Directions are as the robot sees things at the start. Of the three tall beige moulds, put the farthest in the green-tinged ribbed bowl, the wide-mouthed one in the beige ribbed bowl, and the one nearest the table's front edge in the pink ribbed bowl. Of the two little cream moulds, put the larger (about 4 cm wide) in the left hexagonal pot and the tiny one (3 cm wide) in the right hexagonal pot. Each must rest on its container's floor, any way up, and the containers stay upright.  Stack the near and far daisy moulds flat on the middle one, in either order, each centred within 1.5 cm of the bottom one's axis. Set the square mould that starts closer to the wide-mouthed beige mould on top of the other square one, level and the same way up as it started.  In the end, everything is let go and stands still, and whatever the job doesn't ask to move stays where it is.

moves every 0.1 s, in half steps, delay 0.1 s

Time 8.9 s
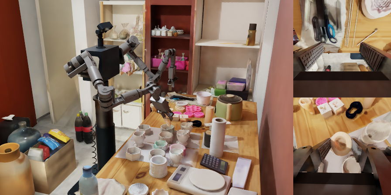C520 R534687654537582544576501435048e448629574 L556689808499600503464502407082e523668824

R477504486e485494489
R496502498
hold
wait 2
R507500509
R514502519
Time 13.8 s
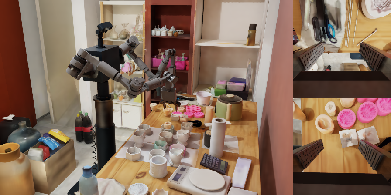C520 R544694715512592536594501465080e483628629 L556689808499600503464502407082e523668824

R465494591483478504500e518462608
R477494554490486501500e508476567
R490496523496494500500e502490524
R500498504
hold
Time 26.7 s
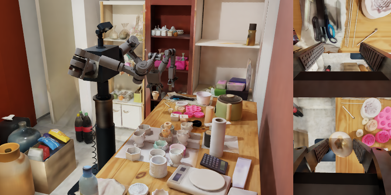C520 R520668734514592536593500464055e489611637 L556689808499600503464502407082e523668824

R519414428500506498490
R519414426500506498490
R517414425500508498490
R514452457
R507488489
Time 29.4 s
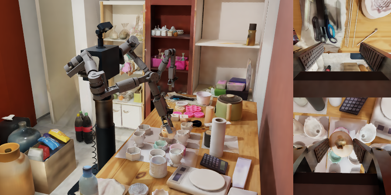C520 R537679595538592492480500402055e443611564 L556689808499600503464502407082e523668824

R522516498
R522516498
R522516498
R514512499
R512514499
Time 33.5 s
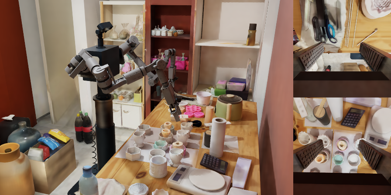C520 R547660593539592492480500402079e452603568 L556689808499600503464502407082e523667823

L505502492e502498498
L517504473498504500500e505496488
L533508447494508499500e510490479
L546512420492510499500e515486469
L556514403492512499500e518480460
L565518388490514497500e521476452
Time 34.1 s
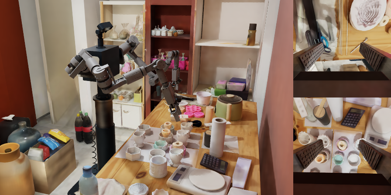C520 R547660593539592492480501402079e452603568 L564692794500600498459498409082e525665819

L568520376490516495500e521472448
L567522372490518495500e521468446
L569524370491518493500e520464442
L569524372493516491500e518462441
L562522377495516489500e516460443
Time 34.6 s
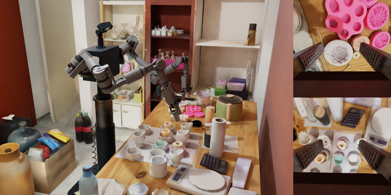C520 R547660593539592492480501402079e452603568 L585699757505599487444492418082e531656804

L557522391497516488500e513460447
L551524407497514488500e509462451
L546518420497514488500e506464456
L539514433499512490500e506466460
L531512449501508492500e505470466
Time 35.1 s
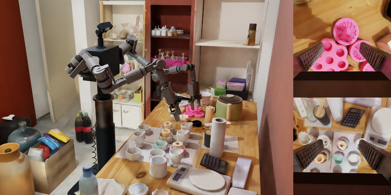C520 R547660593539592492480501402079e452603568 L599705732514598483433497426082e534647792

L524508464501506492500e502478478
L514502481501504494500e501488488
L505500494e501496494
hold
hold
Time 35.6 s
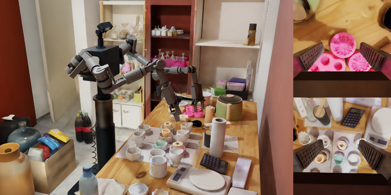C520 R547660593539592492480501402079e452603568 L603706727518597483431500428082e534643787

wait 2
L500502498
L500504496
L500504496
L502504498
L500504498
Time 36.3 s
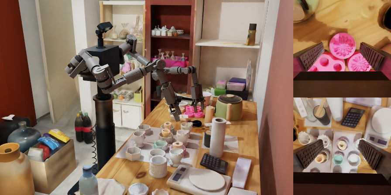C520 R547660593539592492480501402079e452603568 L603707727518597483431500428082e534643787

L500504496
L500504496e510490505
L500504498500502502500e511490507
L504504500
L504502498
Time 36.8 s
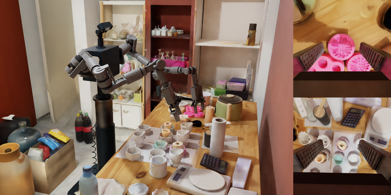C520 R547660593539592492480501402079e452603568 L603708726517597483430500429082e535642787

L502504496
L500504496
L500504498
hold
hold
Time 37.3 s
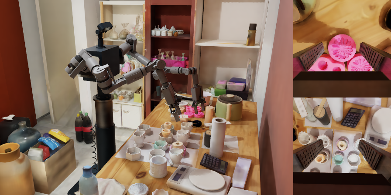C520 R547660593539592492480501402079e452603568 L603709726517597483430500429082e535641787

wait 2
L500512498
L500524498
L498526500
L498518500
L500514500
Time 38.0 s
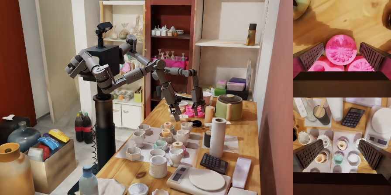C520 R547660593539592492480501402079e452603568 L603713725517597483430499429082e535642787

L500508500500500498474
L500502502500500498474
L498500502500500500482
L500502500500500502483
L500502500500500500483
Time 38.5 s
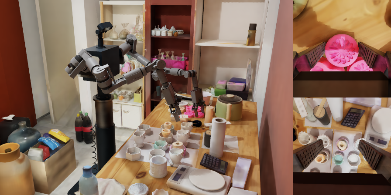C520 R547660593539592492480501402079e452603568 L603714725517597483430500429074e534642787

L500500502500500500483
L502492498
L506480497
L504464498
L502452498
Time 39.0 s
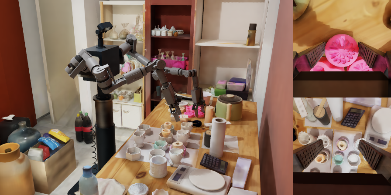C520 R547660593539592492480501402079e452603568 L604712724517597483430500429074e535641786

L482426498500514498490e518490520
L462404500500526500490e521492530
L482444504500516498490
L498486502
hold
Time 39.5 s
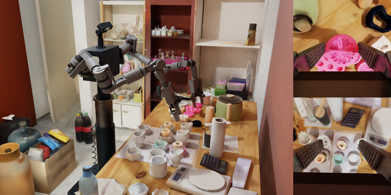C520 R547660593539592492480501402079e452603568 L599695724515597481422500437074e539638790

hold
hold
L496502502500508500490e503504510
L481506508498526498490e510516541
L458518520498546496490e513528576
L429534531500556498490e511532592
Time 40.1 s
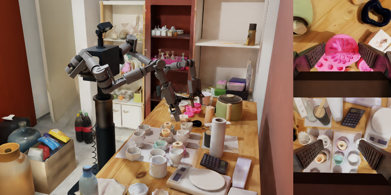C520 R547660593539592492480501402079e452603568 L594696725512596477411500455074e540641797

L416546542504554502490e508528587
L438538536504536502490e503518557
L476518518502512500490e500508524
L495504506
hold
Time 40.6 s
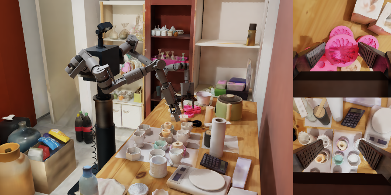C520 R547660593539592492480501402079e452603568 L581703732505597476402500481074e541646810

hold
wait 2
L501504488
L502508478
L503510474
L503510474502502500490
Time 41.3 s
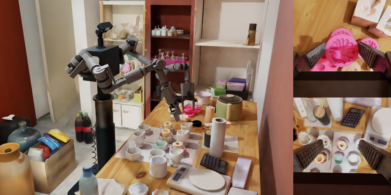C520 R547660593539592492480501402079e452603568 L581705728504597476402500480074e541645808

L501508474
L500512484
L500520496
L500520500
L500514502
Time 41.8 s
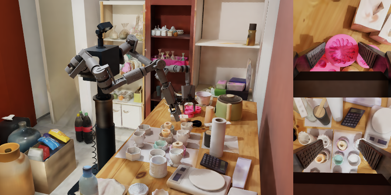C520 R547660593539592492480501402079e452603568 L582708725504597477402500481074e540644804

L498506500500500502514
L498502500500500502508
L500500500500500500507
hold
hold
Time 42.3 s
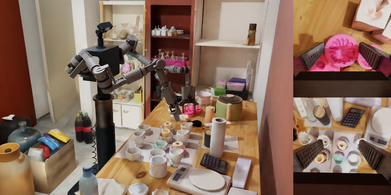C520 R547660593539592492480501402079e452603568 L582709725504597477402499481079e540645804

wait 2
L500492500
L500484500
L500468500
L502456498
L484430502504492500500
L463404508510482503500
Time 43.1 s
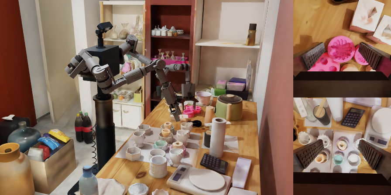C520 R547660593539592492480501402079e452603568 L580701725504597478402499480079e541642803

L447404511512480503500
L435410510512480503500
L461450504506490501500
L494486495
hold
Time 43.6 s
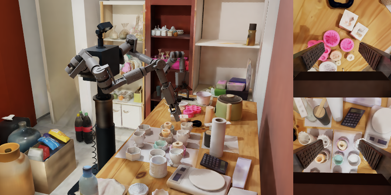C520 R547660593539592492480501402079e452603568 L569682727504599486406499466079e543636798

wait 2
L496512502502496500500e498504502
L488544503504484500500e493518509
L475576508504470500500e486534519
L467594513506466503500e484540525
L463590512506472503500e484536523
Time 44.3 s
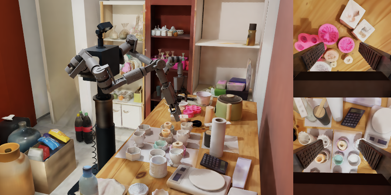C520 R547660593539592492480501402079e452603568 L566693728506599490413500451079e542640800

L473562511504482502500e488526517
L487524507502494502500e495510508
L498504502
hold
hold
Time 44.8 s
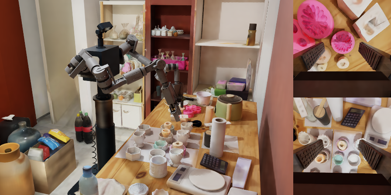C520 R547660593539592492480501402079e452603568 L561703730505600493419500442079e539645803

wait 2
L500504500
L498508500500498500500
L498508498500496500500
L498508498
L500508500500498500500
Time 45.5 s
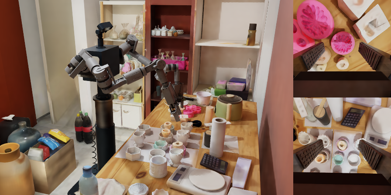C520 R547660593539592492480501402079e452603568 L561704730505600492420500440079e539645802

L500506500
L498506500500498500500
L498506500
L500506500500498500500
L500504498
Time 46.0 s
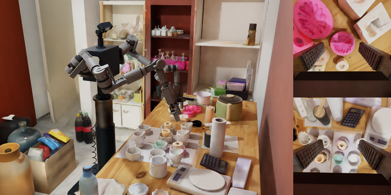C520 R547660593539592492480501402079e452603568 L561706730506600492421500439079e538646803

L498504500
L498506500500498500500
L500506500
L500504500500498500500
L500504500
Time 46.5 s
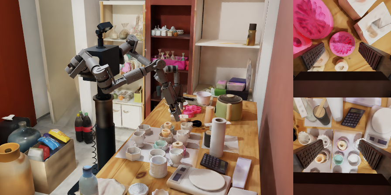C520 R547660593539592492480501402079e452603568 L561707729506600492422500437079e538646803

L498506500500498500500
L498504500
hold
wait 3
L500512500
L500524500
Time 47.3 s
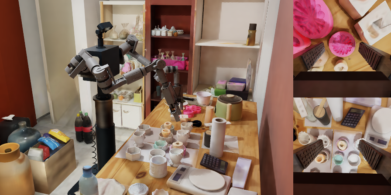C520 R547660593539592492480501402079e452603568 L561709729506600492423500437079e537647803

L498530502
L498524500
L498516500
L500510500
L500506502500500498474
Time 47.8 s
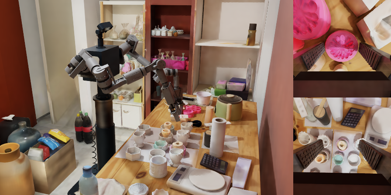C520 R547660593539592492480501402079e452603568 L561714729506600492423500436079e536649803

L500502502500500498474
L498500500500500500481
L500500500500500500482
L500500500500500500482
L500500500500500500482
L500490500
L500480500
L500466500
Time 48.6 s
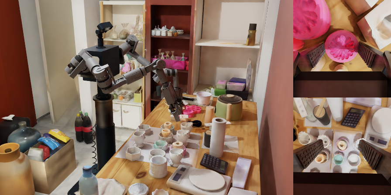C520 R547660593539592492480501402079e452603568 L560713729507600493423501437072e537648803

L500452498
L502434498
L502420498
L502450496
L502486496
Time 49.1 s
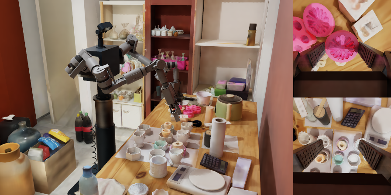C520 R547660593539592492480501402079e452603568 L560699729507599493423501437072e540643801

hold
hold
L520504502502494502490e508488501
L566510506502482502490e526462505
L605506514500474500490e537444512
L595498519500476498490e529452511
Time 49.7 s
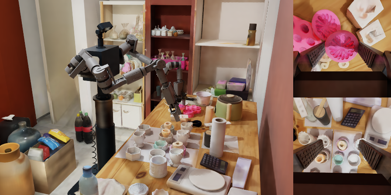C520 R547660593539592492480501402079e452603568 L569700730506600494428499430072e543639801

L543498510500490498490e512478505
L508498503
hold
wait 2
L509504493
L517508486
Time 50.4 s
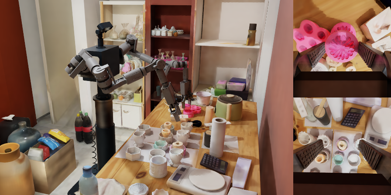C520 R547660593539592492480501402079e452603568 L579699731507600494434500425072e546633802

L520506482
L520506482
L513504487
L504512496
L500522500
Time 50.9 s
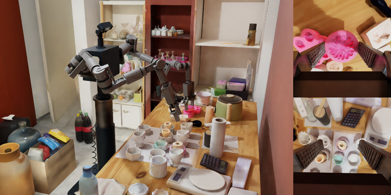C520 R547660593539592492480501402079e452603568 L583701728507600494434500425072e545631797

L500518500
L500512500
L500506500500500500514
L498502500500500500510
L500500500500500500509
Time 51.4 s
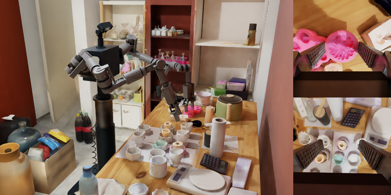C520 R547660593539592492480501402079e452603568 L583704728507600494434500425074e545632797

L500500500500500500505
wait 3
L500492500
L500484500
L500470500
L502456500
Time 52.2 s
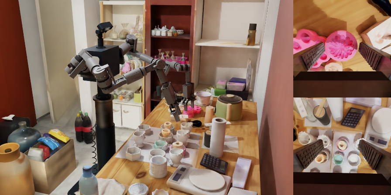C520 R547660593539592492480501402079e452603568 L582702728507600494434500425080e545630797

L485428489498486498500
L468406477498472496500
L453404465497472494500
L442410460497472494500
L438412456497472494500
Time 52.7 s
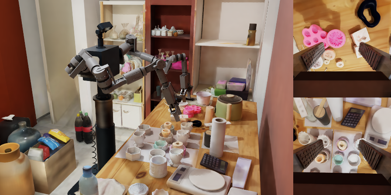C520 R547660593539592492480501402079e452603568 L573679722512599495453501412080e546624792

L438412456497472494500
L464450472496486496500
L491486491
L502500502
hold
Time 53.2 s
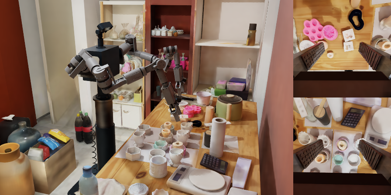C520 R547660593539592492480501402079e452603568 L565668716516599494464501407080e543622784

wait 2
L491542491500494500500e488524495
L468634473500480498500e461580488
L439694466500474496500e435618488
L434662478500482498500e440598494
L464572495500494500500e472544499
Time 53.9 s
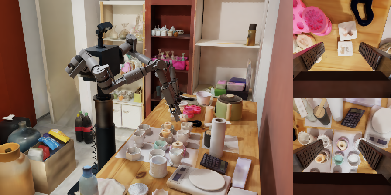C520 R547660593539592492480501402079e452603568 L555699711519598497479501402080e536634783

L494514501
hold
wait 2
L496510496
L495522493500502500500
L496526496
